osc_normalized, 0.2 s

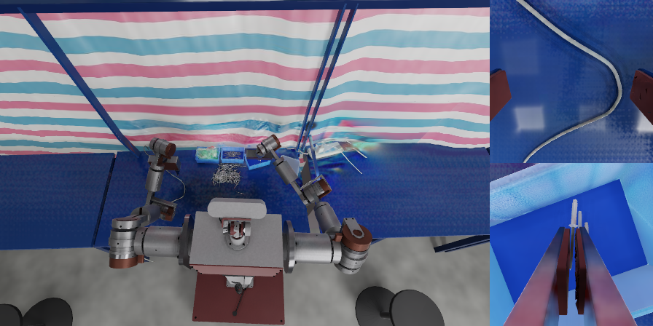R 618 -88 47, 37 0 -93, 0 -100 -1, 3. L 460 422 107, -2 0 -100, -1 -100 0, 84. Camera -176 -26 1421, 48 1 -88, 4 -100 1

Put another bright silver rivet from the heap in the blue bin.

[0.005, 0.002, -0.068, 0.006, 0.002, -0.005, 1.00, 0.000, 0.000, 0.000, 0.000, 0.000, 0.000, -1.00]
